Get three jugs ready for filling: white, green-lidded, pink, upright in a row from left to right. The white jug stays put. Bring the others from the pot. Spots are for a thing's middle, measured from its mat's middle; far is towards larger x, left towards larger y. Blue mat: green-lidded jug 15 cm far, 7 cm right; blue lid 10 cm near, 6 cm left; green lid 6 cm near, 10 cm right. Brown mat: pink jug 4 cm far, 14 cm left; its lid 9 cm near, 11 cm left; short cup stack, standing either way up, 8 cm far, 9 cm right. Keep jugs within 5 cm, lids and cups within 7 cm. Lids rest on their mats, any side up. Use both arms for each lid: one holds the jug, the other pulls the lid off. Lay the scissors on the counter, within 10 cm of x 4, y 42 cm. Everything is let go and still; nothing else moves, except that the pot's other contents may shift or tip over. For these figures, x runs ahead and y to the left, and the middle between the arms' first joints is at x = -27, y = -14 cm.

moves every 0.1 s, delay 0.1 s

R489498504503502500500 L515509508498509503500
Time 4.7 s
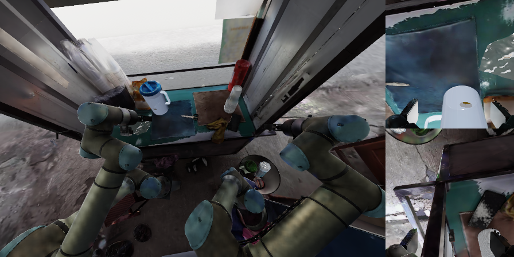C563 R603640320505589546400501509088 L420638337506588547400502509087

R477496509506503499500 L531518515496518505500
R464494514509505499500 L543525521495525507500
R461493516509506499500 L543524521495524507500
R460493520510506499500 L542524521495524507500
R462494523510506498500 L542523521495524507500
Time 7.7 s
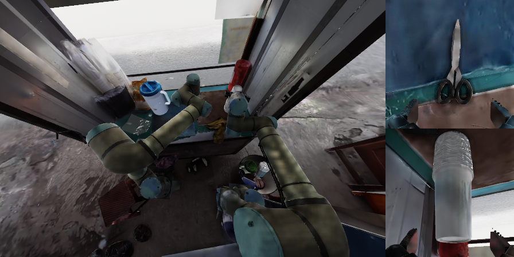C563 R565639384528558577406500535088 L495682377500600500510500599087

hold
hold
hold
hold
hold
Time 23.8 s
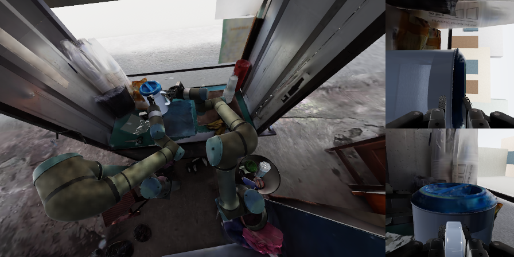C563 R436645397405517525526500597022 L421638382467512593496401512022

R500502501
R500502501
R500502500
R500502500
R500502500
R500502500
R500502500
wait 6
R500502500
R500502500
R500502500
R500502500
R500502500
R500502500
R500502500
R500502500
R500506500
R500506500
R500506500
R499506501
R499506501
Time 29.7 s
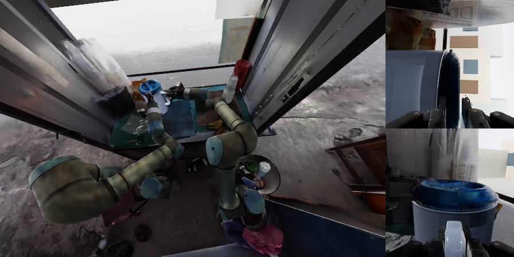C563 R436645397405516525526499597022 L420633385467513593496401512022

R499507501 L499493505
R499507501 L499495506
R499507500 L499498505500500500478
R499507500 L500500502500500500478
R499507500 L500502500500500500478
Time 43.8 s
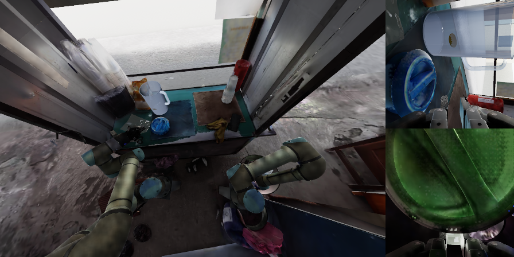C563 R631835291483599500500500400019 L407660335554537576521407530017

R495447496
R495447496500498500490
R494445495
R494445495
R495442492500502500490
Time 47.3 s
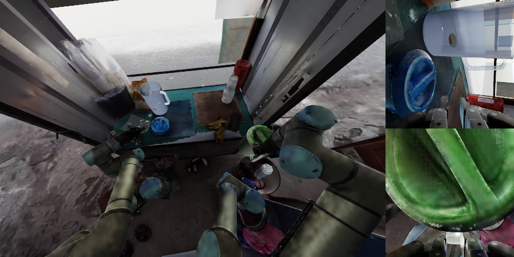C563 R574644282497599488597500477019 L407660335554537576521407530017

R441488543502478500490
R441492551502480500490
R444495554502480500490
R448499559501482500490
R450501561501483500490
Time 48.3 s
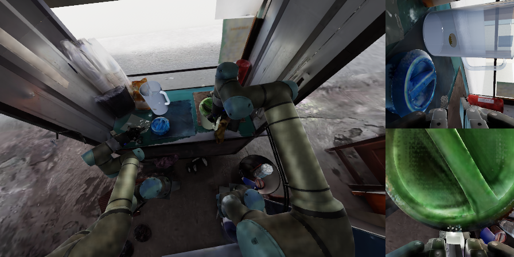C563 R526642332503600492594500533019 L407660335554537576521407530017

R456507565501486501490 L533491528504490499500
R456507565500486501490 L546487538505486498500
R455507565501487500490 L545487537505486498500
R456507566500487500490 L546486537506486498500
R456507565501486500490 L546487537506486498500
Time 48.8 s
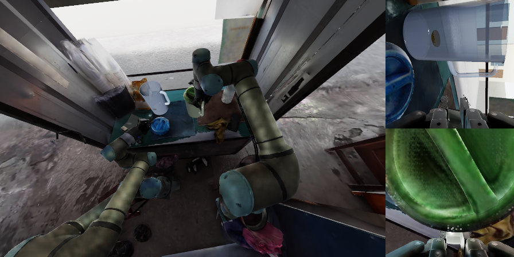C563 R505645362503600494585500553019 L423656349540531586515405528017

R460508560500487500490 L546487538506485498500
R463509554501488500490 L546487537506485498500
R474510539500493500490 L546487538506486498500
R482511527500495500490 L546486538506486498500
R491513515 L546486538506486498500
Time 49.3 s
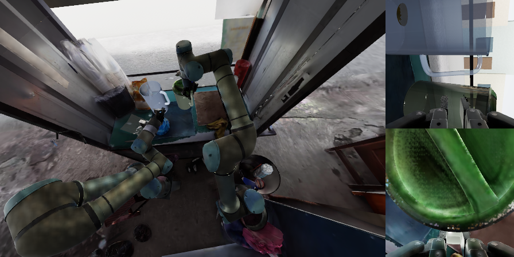C563 R488649387504600496575500567019 L445650369518521596506402520017

R492514512 L546487537506485498500
R495516510 L545487537506486498500
R494517510 L545487537506486498500
R497511506 L528492523504491498500
R498507502 L512497510501496499500
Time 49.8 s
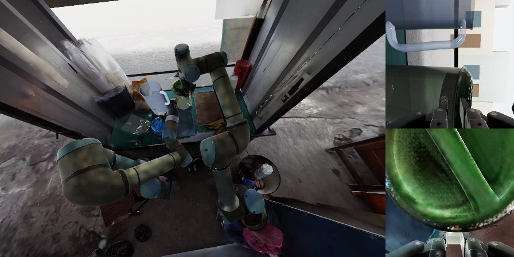C563 R485654391504600497574499567019 L465644385497512599500401512017

R500500500500500500490 L500500500
R500500500 L500500500
R502493497
R501494497
R501495498
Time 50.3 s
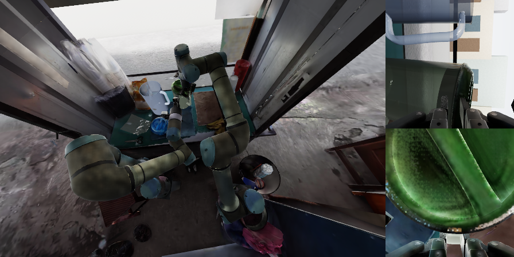C563 R485654391504600496574499567019 L465645385497513599500401513017

R500498500
R501498500
R501498500500500500521
R500499500500500500521
R500498500500500500521
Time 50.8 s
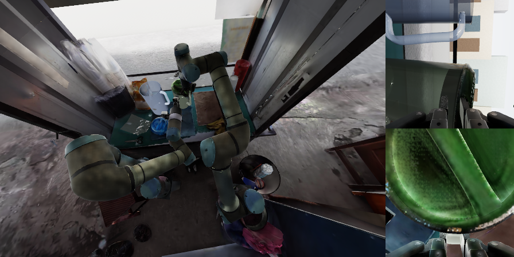C563 R485653390504600497574499567022 L465645385497513599500401513017

R500501500500500500514
hold
hold
hold
hold
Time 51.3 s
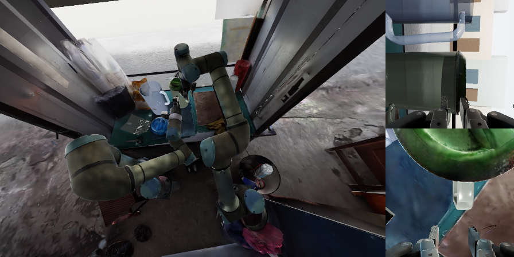C563 R485653391504600496574499567040 L465645385497513599500401513017

hold
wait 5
R500500500508500508500
R500499501517500515500
R500499499524500521500
R499496500525500522500
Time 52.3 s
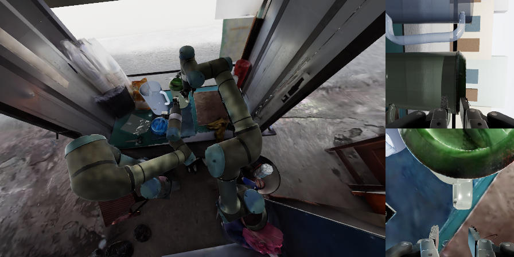C563 R485653391492599510574499567040 L465645385497513599500401513017

R499499500524500522500
R500497500524500522500
R500498500524500521500
R500497500524500521500
R500497500524500522500
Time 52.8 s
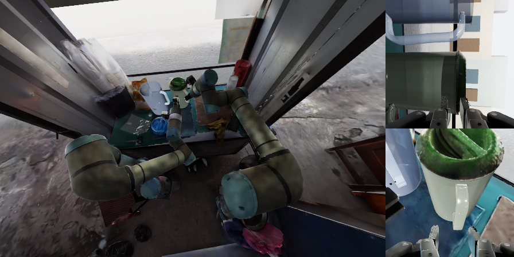C563 R485652391460580545574500567040 L465645385497513599500401513017

R500498500524499522500
R500498500524499522500
R500498500524500521500
R500500500523500521500
R501500500523500521500
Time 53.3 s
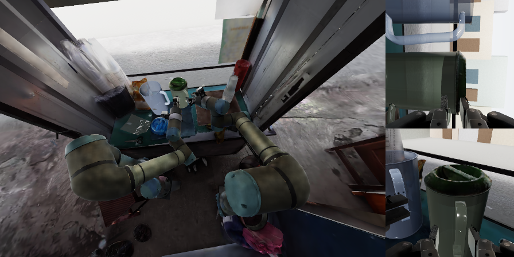C563 R484650391438538568574500568040 L465645385497513599500401513017

R501501500514500513500
R501503500505500506500
R500502500
hold
hold
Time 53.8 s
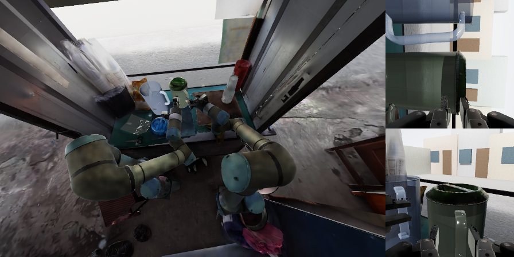C563 R485649391433517572574500568040 L465645385497513599500401513017

hold
R495504513
R490507525
R485509530
R486508525
R485506520 L499500508
R486505518 L498499517
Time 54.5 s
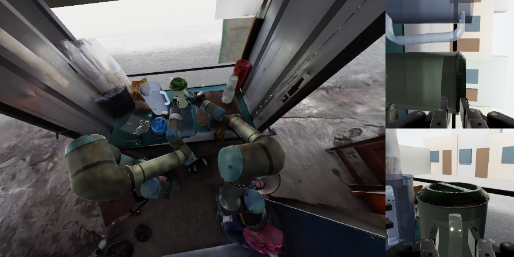C563 R480652400433517572574500568040 L465645385497513599500401513017

R490504510 L498499523501499500500
R496503505 L498499523
R499501500500500499460 L498500523
R499501500500500499460 L498499523
R499501500500500500461 L499499515
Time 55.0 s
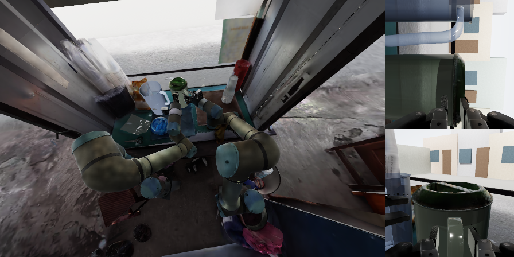C563 R477653404433518572574500568032 L463644395496512599500401512017

R499500500500500500476 L500499506
R499500500500499500481
R499501500500499500481
R499500500500500500481
hold
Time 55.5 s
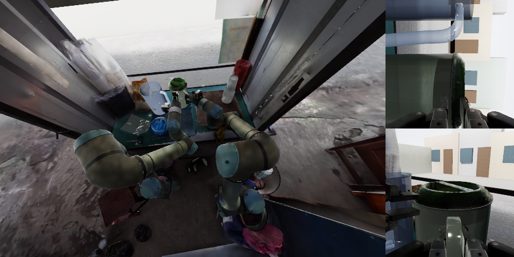C563 R477653403433518572573500568020 L463644397496512599500401512017

hold
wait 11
R500505500
R500506500
R501506500
R501506500
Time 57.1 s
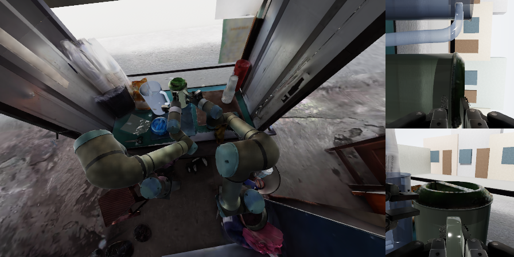C563 R477653404433517573574499568020 L463644397496512599500401512017

R501506501
R500506501
R500507501
R500507501
R501507501
R501507501
R500507501
R500508501
R500508501
R501508500
R501508500
R500508500
R500508501
R500508501 L500500501
R500508501 L500500502
R500508501 L500501503
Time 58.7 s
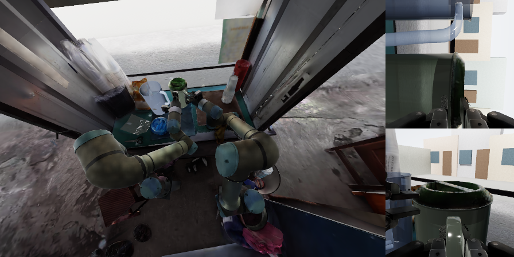C563 R477653403433517573574499568020 L463644397496512599500401512017

R500508501 L500502504
R500508501 L500501503
R500508501 L500501503
R500508501 L500501502
R500508501 L499501503
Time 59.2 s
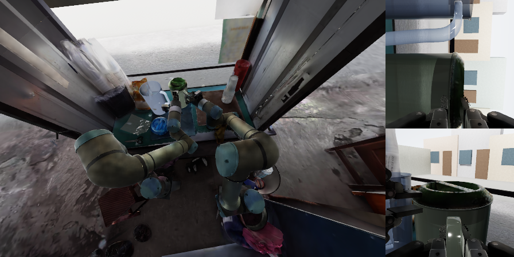C563 R477653403433517573574499568020 L463644399496512599500401512017

R500508501 L499501503
R500508501 L500501503
R500509501 L500501503
R500509501 L500501503
R500509501 L500502503
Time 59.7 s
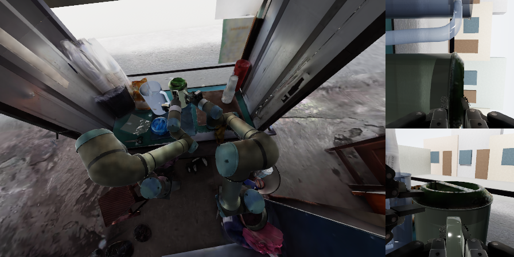C563 R477653404433516573574499568020 L463644400496512599500401512017

R500509501 L500501503
R500509500 L500500500
R500508500
R500508500
R500508501
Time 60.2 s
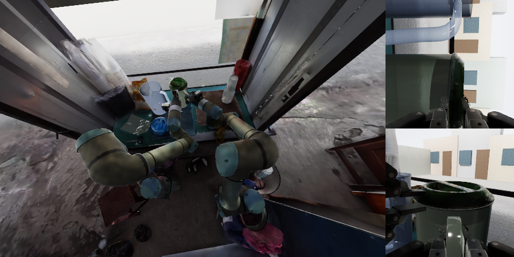C563 R477653404433516573574499568020 L463644400496512599500401512017

R500508501
R500508501 L500500501
R500508501 L500499502
R500509501 L500495502
R500509500 L500492502
R500509500 L500489501
R500509500 L500488501
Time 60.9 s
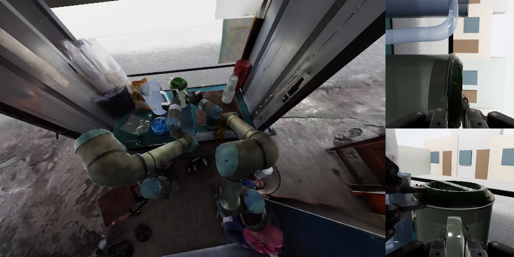C563 R477653404433516573574499568020 L463642401496512599500401512017

R500508500 L500487501
R500508501 L499486501
R500508501 L499489502
R500508501 L499490503
R501508501 L500492505
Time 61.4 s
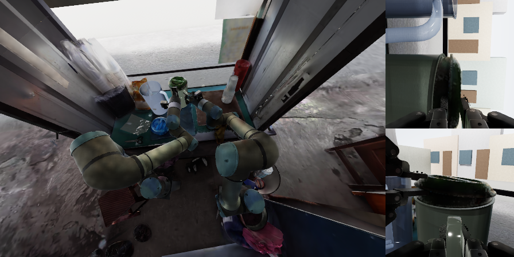C563 R477654403433517573574499568020 L463638401496512599500401512017

R501508501 L500495506
R501508501 L500498505500500500482
R501509501 L500501503499500500482
R501509501 L500502501499500500482
R501509501 L500501500500500500492
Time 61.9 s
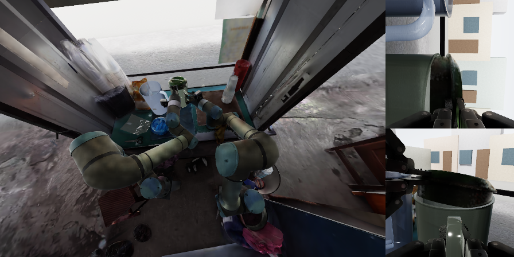C563 R476654403433516573573499568020 L463636403496512599500401512008

R501509501 L500500500500500500492
R501509501 L500500500500500500492
R501509501 L501499500505500500492
R501509501 L500496500510500500492
R501509501 L500494499513500501492
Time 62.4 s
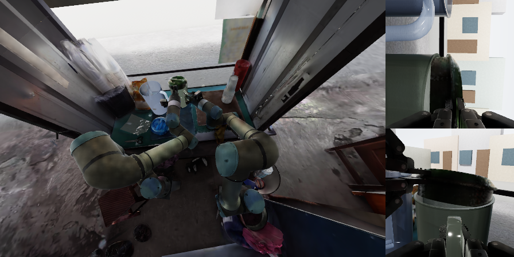C563 R476654403433516573573499568020 L463636403496509600499400509007

R501509501 L500492499511500501492
R501509501 L501490499508500500492
R501509501 L501489500505500500492
R501509501 L501493500
R501509501 L501497501
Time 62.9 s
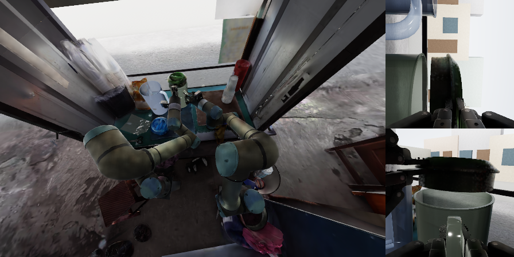C563 R476654403433516573573499568020 L463632402496495600500400495007

R501509501
R501509501
R501508501
R501508501
R501509501
R501509501
R501509501498500500521 L498499480499506500492
R501508501498500500521 L497498460497511500492
R513505487498500500521 L496496441496516500492
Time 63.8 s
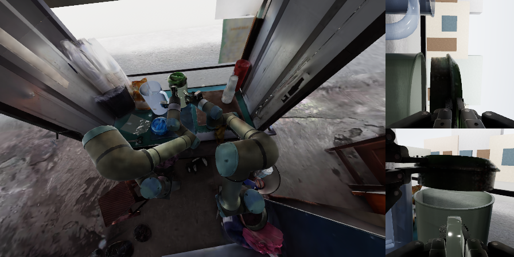C563 R476654403433517572573499568023 L463632399500495600501400495007

R526497473500500500514 L497495439496517501492
R539490457498499496500 L496498437495518501492
R542487452495498493500 L496500438494518501492
R540487451490496488500 L496513447490516503492
R535488455488496485500 L496523457488515505492
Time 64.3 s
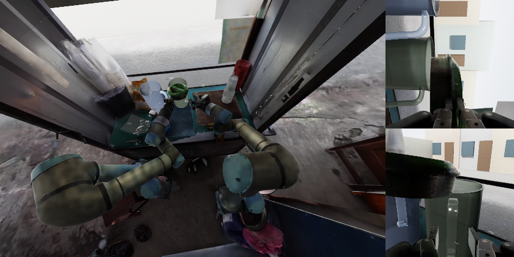C563 R490653389433525570572499569040 L462631372527504596502400504007

R531489459487495482500 L496535471485513508492
R531489460488495482500 L496539477485512508492
R531490461487495483500 L496542482484511509492
R531489461487496483500 L496542482484511509492
R531489461487496483500 L495542483484511509492
